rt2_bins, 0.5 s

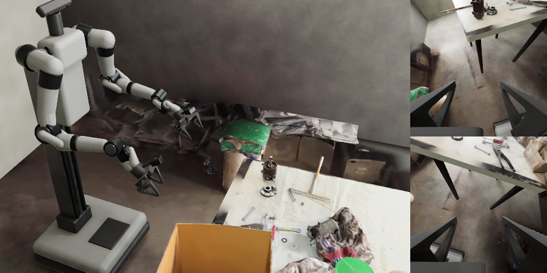R 583 -203 85, 72 13 -68, 30 -94 14, 89. L 550 238 75, 79 -15 -59, -27 -96 -11, 89. Base. Camera 1288 -1391 1274, -32 76 -56, 92 39 0

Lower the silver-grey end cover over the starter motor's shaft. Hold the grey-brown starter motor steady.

0 123 170 138 136 134 169 2 106 108 135 111 112 89 2 128 128 128
